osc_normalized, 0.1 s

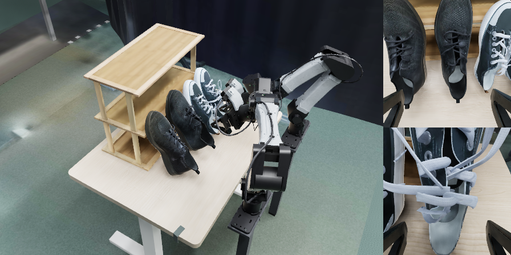R 305 -155 107, 86 3 -51, 8 -99 8, 86. L 207 93 248, 84 1 -54, 0 -100 -1, 97. Camera -190 950 1048, 38 -63 -67, -85 -52 0

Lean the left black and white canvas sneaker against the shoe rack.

[-0.072, 0.001, 0.081, 0.003, 0.032, -0.002, -0.92, 0.000, 0.000, 0.000, 0.000, 0.000, 0.000, -0.97]
